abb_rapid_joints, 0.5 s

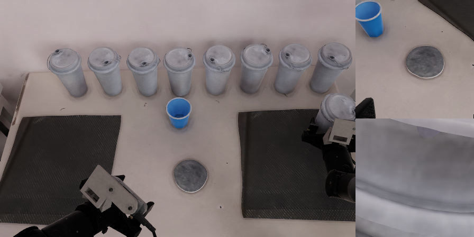R joints -14 105 -37 0 -42 0, 432 -395 69, 90 -21 -38, -24 -97 -2, 80. L joints -43 52 -36 -1 24 -1, 211 93 203, 57 -53 -63, -68 -73 0, 80. Camera -2 -14 848, 52 2 -86, -1 -100 -3
T_ROB_R: MoveAbsJ [-13.9,104.7,-36.7,0.1,-41.9,0.0], vmax, fine, tool0;
T_ROB_R: g_MoveTo 79.8;
T_ROB_L: MoveAbsJ [-43.0,52.0,-35.7,-0.6,24.5,-0.5], vmax, fine, tool0;
T_ROB_L: g_MoveTo 80.3;

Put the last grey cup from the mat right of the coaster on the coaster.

T_ROB_R: MoveAbsJ [-13.7,102.2,-36.7,-0.8,-39.5,0.5], vmax, fine, tool0;
T_ROB_R: g_MoveTo 63.0;
T_ROB_L: g_MoveTo 63.6;
